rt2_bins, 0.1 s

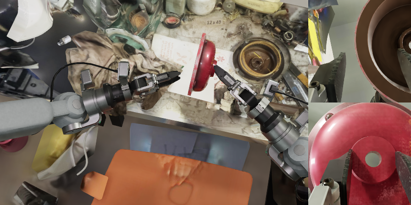R 526 -73 265, 50 85 18, 37 -3 -93, 40. L 516 21 200, 46 -88 9, -18 1 98, 45. Camera 118 -8 1098, 33 7 -94, 22 -98 0

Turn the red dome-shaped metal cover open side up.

0 128 128 128 128 128 128 255 130 120 128 128 128 127 143
